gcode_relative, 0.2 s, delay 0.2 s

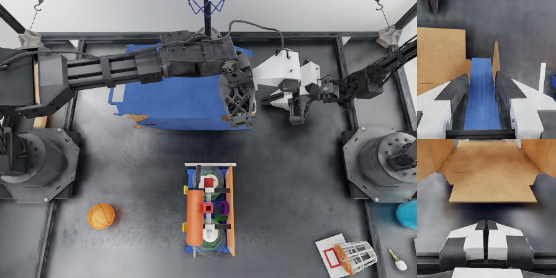R 192 -166 15, 6 89 -45, 100 -6 2, 0. L 115 -85 142, -1 -28 -96, -100 -2 1, 25. Camera -127 0 688, 29 1 -96, 0 -100 -1

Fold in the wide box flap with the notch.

T1 G91 G1 X1.2 Y0.3 Z1.4 A0.1 B-0.3 C-0.2 S0.0
T2 G91 G1 X0.2 Y0.1 Z-0.8 A0.0 B0.0 C0.0 S11.6
